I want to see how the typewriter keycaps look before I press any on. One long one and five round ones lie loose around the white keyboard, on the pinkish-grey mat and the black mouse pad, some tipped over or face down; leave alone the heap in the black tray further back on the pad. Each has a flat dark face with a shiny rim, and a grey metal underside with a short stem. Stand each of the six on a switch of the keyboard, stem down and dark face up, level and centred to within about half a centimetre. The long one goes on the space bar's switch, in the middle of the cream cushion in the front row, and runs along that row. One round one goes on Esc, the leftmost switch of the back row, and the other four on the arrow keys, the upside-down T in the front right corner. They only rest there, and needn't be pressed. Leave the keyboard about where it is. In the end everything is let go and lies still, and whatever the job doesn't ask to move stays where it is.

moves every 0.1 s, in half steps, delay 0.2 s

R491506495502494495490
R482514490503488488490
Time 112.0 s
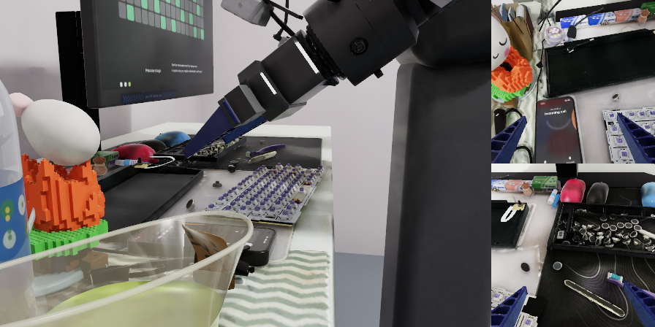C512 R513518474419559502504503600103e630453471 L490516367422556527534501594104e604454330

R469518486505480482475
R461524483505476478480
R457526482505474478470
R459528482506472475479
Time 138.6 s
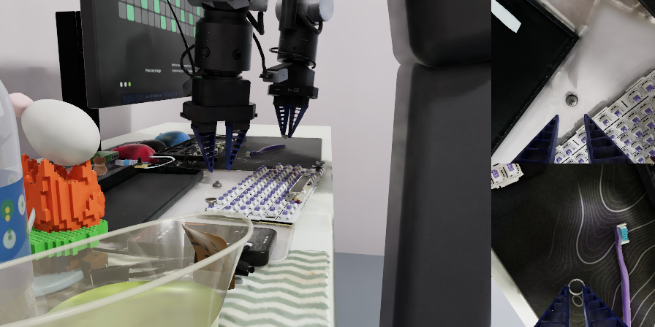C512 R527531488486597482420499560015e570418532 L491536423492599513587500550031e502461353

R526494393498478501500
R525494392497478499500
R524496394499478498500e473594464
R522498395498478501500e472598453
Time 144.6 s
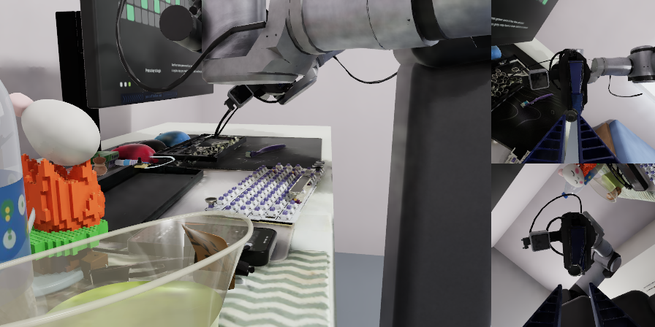C512 R509489442476491403564574477030e573458516 L508489437510503599575434494015e546475323

R497498470
R499500483
R500500491 Le508506507
R501500497500500500479 Le508504507
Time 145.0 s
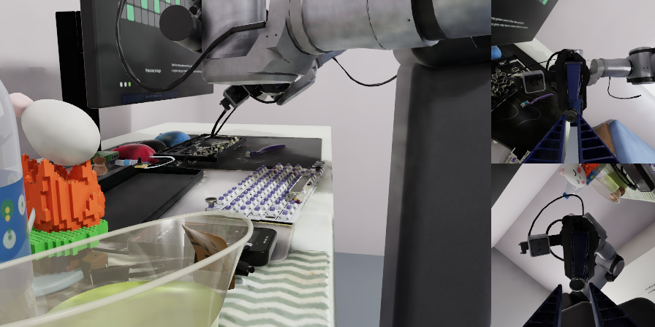C512 R507488436476490404563574476030e573460515 L508489437510503599575434494015e546475323

R503502497500500500479
R503502497500500500489
hold
hold
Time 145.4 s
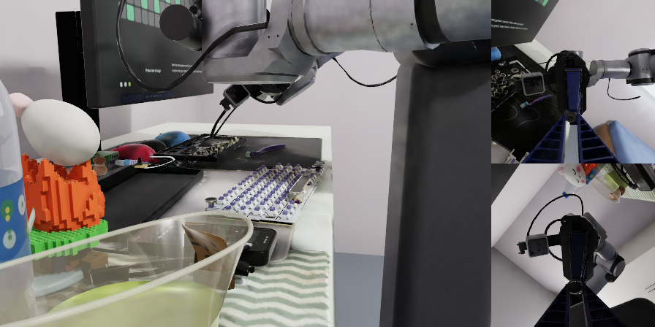C512 R508488436476490403563574477015e573460514 L508488437510502600575434494015e547475323

hold
R499498498500500500505 L502502499500500500517
L501500502500500500517
L501500502500500500511
hold
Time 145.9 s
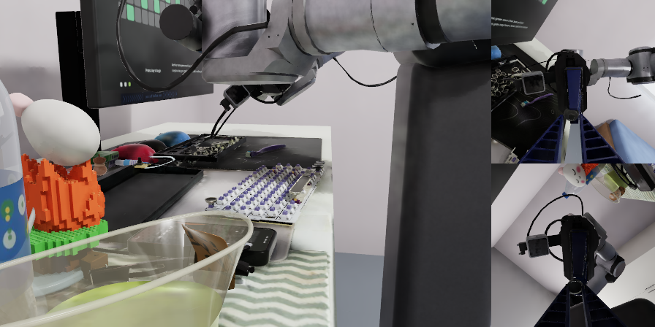C512 R508488436476490404563574476015e573460514 L508489437510503599575434494025e547475323

hold
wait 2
R510514517514496502500 L498498486
R522528534528492503500 L496498471
R527540525544490504500e513452538 L494514452490500507500
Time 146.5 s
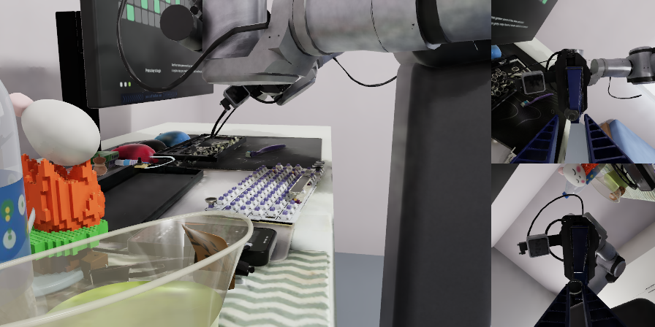C512 R508489436476492403563574478015e573459515 L508489437510503599575434494031e547475323

R528546509555486505500e512442541 L493526442483498515500
R530542504556484507500 L492538444472498526500e516478464
R529542502556484507500 L491550451464498532500e513476466
R533544500558484506500 L492536464470500527500
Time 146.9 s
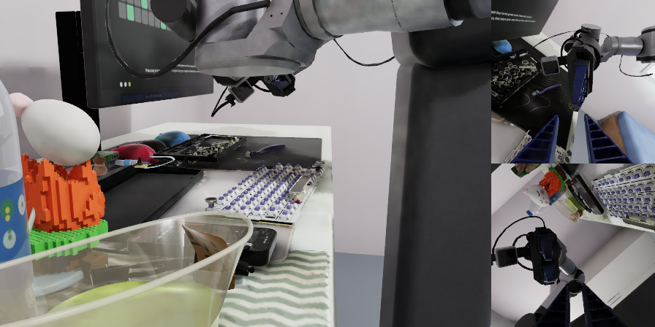C512 R513499441484525405562578510015e574448523 L507493428509513599580441500031e548471317

R535542499558482506500 L494528472479500521500
R535542499555482505500 L498514486490500511500
R533542500556482507500 L502504495
R534540502556482507500
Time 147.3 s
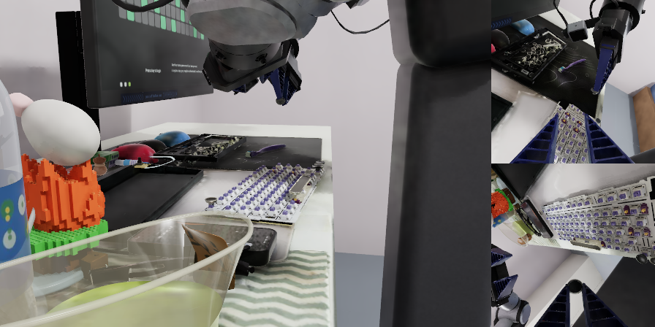C512 R519509442492564423556566549015e569434529 L505500421505532594590457510031e549468312

R535540499556482507500
R534542498555480505500
R534540498555480505500
R531544501557482505500e427598428
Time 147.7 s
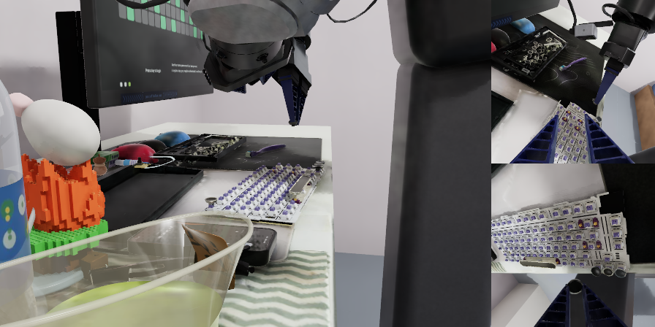C512 R525520444495590457547540578015e558433527 L505500421504533594590458511031e549467311

R533548500557482505500e427606404
R523550498539488504500
R513554500521492502500
R507534506511498499500
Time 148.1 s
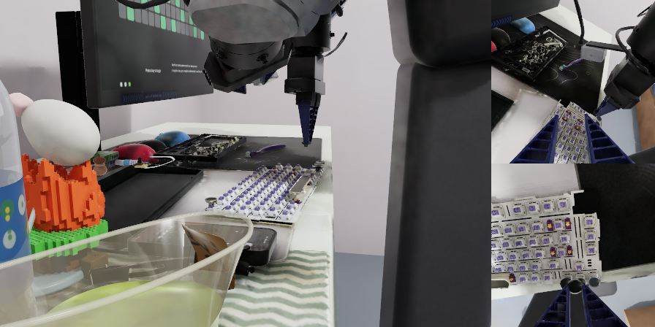C512 R531529445494600495536507593015e544450513 L505500420504533594590457511031e549467311

R506512504
hold
hold
hold
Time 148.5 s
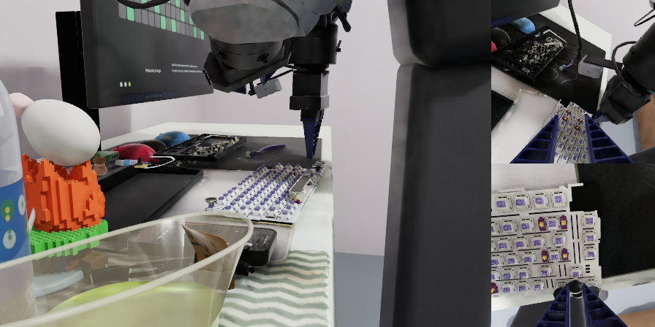C512 R532535445494600502534501594015e542455508 L505500420504533594590457511031e549467311

R501512502
R501522502
R503520501
R503514501
R500508500
hold
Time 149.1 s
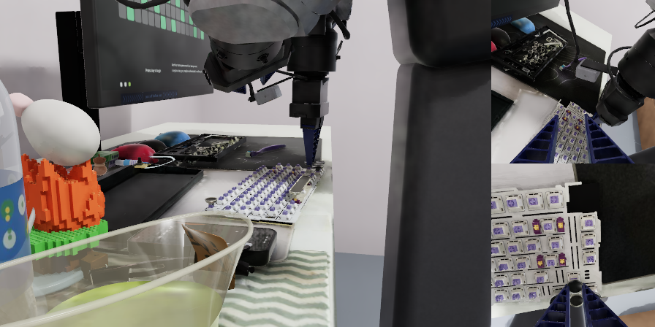C512 R533538445494600502535500594015e543456508 L505500420504533594590457511031e549467311

R499504498500500500514
R499502498500500500512
R502500499500500500507
hold
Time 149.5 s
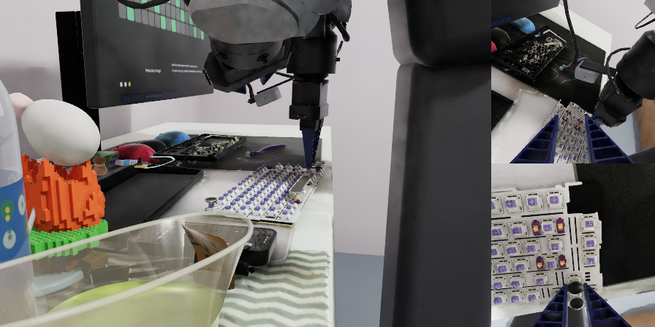C512 R532539445494600502535500594022e543456508 L505500420504533594590457511031e549467311

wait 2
R500478500
R500458500
R494450511498500501511
R495450522498500501511
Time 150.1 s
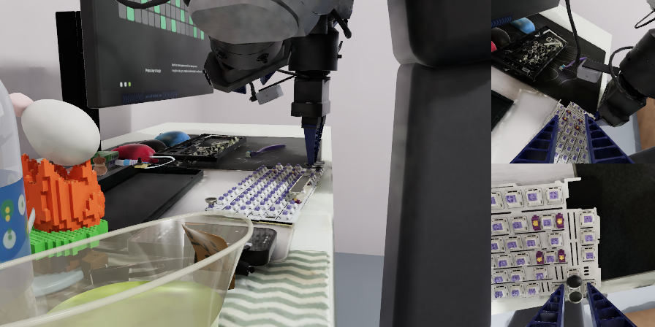C512 R533536445495600502535500594026e543455508 L505500420504533594590457511031e549467311

R493458532501500502521
R493464534501500502516
R494472531501500502517
R493478523501500502510e499464522
